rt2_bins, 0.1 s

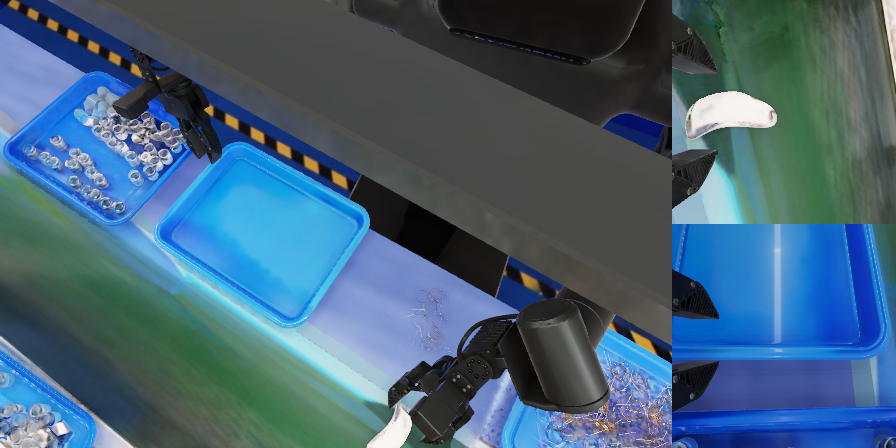R 100 -500 57, 24 29 -93, -9 -95 -31, 40. L 386 103 26, 49 -18 -86, -34 -94 0, 71. Camera 452 -5 867, -37 -19 -91, -45 89 0

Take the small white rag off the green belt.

0 128 128 128 128 128 128 160 128 128 128 128 128 128 90
